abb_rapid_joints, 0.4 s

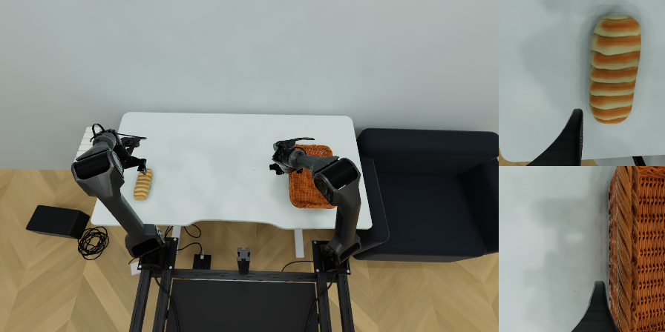R joints 32 114 -62 -31 43 54, 334 -178 115, 20 -27 -94, -1 -96 27, 54. L joints 27 112 -68 1 51 25, 305 460 129, -2 -1 -100, -1 -100 1, 85. Camera -152 -4 1084, 46 0 -89, 2 -100 2
T_ROB_R: MoveAbsJ [32.4,113.6,-61.9,-31.2,43.2,54.1], vmax, fine, tool0;
T_ROB_R: g_MoveTo 53.9;
T_ROB_L: MoveAbsJ [27.1,111.8,-67.9,1.0,51.2,24.9], vmax, fine, tool0;
T_ROB_L: g_MoveTo 85.2;

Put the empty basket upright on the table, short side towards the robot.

T_ROB_R: MoveAbsJ [34.8,108.5,-67.9,-25.4,54.1,47.6], vmax, fine, tool0;
T_ROB_R: g_MoveTo 54.6;
T_ROB_L: g_MoveTo 85.3;
